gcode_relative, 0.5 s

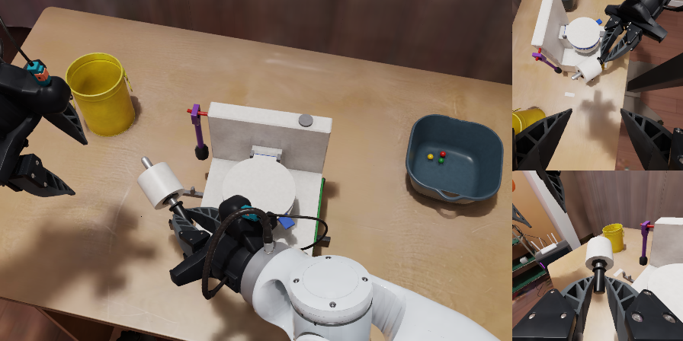R 364 102 175, 45 79 -41, 78 -57 -26, 15. L 364 236 267, 7 -34 -94, -98 -19 0, 70. Camera 93 -59 809, 49 12 -86, 24 -97 0

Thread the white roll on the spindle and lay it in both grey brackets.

T1 G91 G1 X4.4 Y17.9 Z-38.7 A-1.7 B13.5 C-34.6 S0.0
T2 G91 G1 X-0.2 Y0.5 Z-0.1 A0.0 B0.0 C0.0 S70.4
